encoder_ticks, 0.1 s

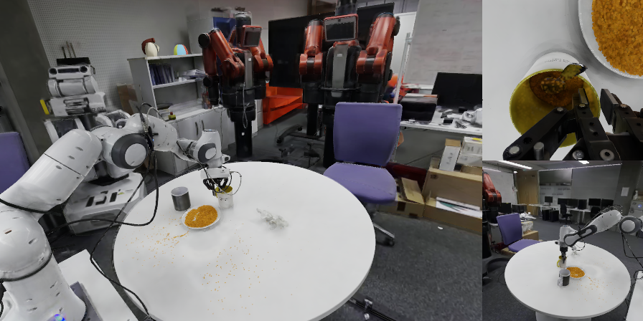R joints 4 55 7 -71 -7 126 -35, 742 120 76, 0 0 -100, -73 69 1, 21. Camera 54 -758 748, 65 64 -41, 68 -73 -7
2095,2674,2127,1238,1970,3476,1655,21

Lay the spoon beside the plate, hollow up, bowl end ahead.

2094,2670,2126,1235,1971,3476,1654,21
